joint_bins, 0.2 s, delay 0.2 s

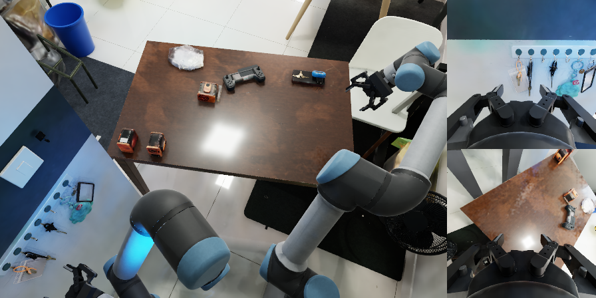R joints -191 -53 47 -68 -68 -169, 709 -158 253, -17 42 -89, 45 84 31, 85. L joints -27 -89 146 -216 -151 19, -292 489 257, 0 98 -17, 100 0 0, 85. Camera -133 31 1195, 41 18 -89, 40 -91 0

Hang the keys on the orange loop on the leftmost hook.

done
